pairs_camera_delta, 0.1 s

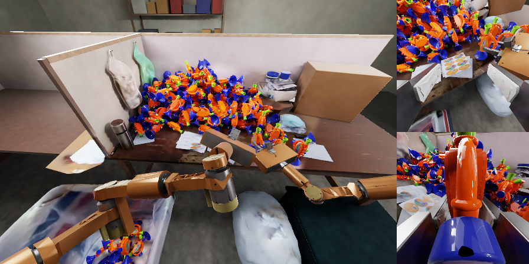R 296 53 674, -33 -55 76, 93 -32 17, 30. L 132 35 523, 36 -8 93, 86 42 -29, 59. Base. Camera 601, 0 -76 -66

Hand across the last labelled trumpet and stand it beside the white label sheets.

R: position x=+13 y=+14 z=+7 rotation rx=-5.0 ry=-1.1 rz=+6.5 grip=-30 | L: rotation rx=+0.0 ry=+0.1 rz=-0.1 grip=-1 | base forward=+0 left=+0 turn_left=+0.0
